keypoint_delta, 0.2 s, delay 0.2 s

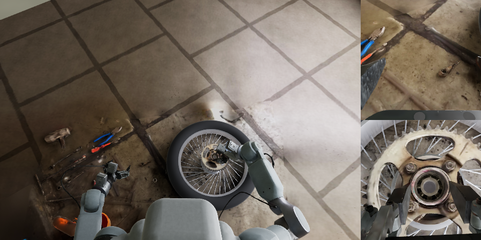R 206 1375 461, -46 87 21, 41 0 91, 47. L -323 1306 403, 22 59 77, 96 2 -29, 101. Camera 1541, 0 89 45, 100 0 0

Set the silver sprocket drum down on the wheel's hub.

R500505499520500542483500459
